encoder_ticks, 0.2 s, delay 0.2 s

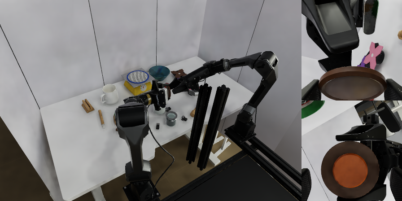R joints 21 83 -46 90 56 88, 245 -20 211, 13 95 -30, -87 25 43, 78. L joints -24 84 -43 78 -53 17, 250 6 204, 19 -96 -22, -40 13 -91, 61. Camera -393 497 848, 64 -40 -66, -53 -85 0
2283,2993,1522,3067,2690,3052,78,1771,3001,1563,2933,1447,2242,61

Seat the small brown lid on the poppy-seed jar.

2155,2929,1499,2890,2779,3105,78,1728,2965,1594,2895,1542,2322,56
